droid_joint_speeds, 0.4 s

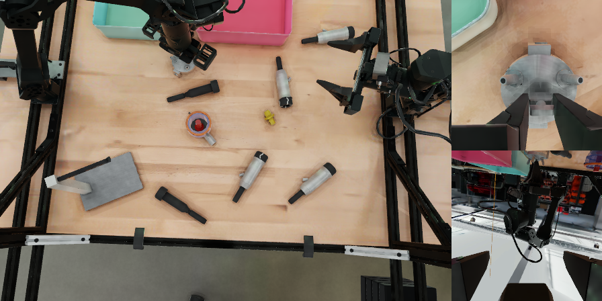R joints 13 0 1 -1 26 -7, 27 -224 190, 24 97 -1, -96 23 -14, 80. L joints 17 114 82 -58 -1 -43, 98 106 52, 1 0 -100, -51 -86 0, 16. Camera -309 -16 884, 20 0 -98, 4 -100 0

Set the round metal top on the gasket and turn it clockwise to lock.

[0.00, 0.00, 0.00, 0.00, 0.00, 0.00, 0.00, 0.00, -0.08, 0.30, -0.38, 0.00, 0.00, 1.00]
